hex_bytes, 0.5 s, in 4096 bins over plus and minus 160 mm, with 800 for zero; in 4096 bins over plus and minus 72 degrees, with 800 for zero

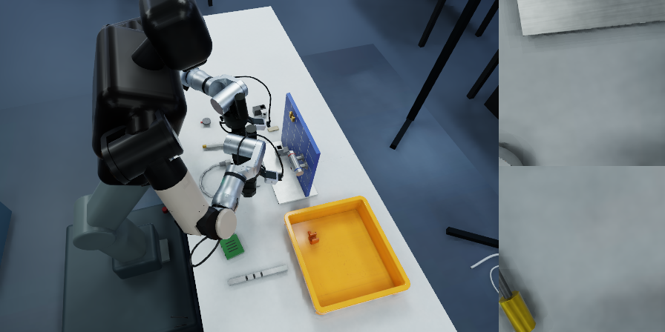R -3 1048 656, 4 100 2, -2 2 -100, 36. L -33 1021 861, 15 99 4, 14 2 -99, 36. Camera 1114, 0 81 59, 100 0 0

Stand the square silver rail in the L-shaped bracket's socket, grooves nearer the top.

846BB277E847852C8857F835CFE8B580E779719550
